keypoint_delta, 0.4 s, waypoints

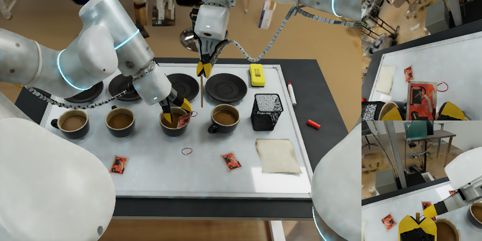R 66 583 639, -21 65 -73, -95 4 32, 4. L 13 693 589, 55 78 -31, -83 56 -6, 44. Camera 831, 1 77 64, 100 -1 0

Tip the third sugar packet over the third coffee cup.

R500500500496500501504500499 L455528528581433471537458550
